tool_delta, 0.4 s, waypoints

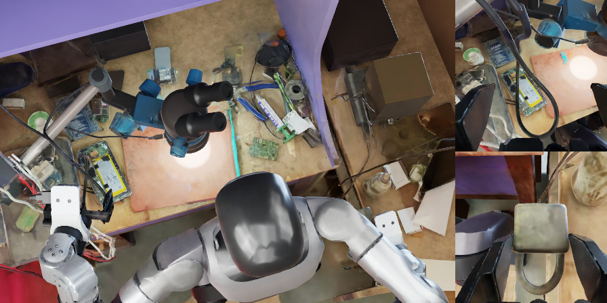R 305 1238 176, -27 72 64, 94 6 34, 47. L -261 1023 207, 9 59 80, 99 -1 -10, 81. Camera 1288, 0 96 27, 100 0 0

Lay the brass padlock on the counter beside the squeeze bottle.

R481533489496497503456 L500500500
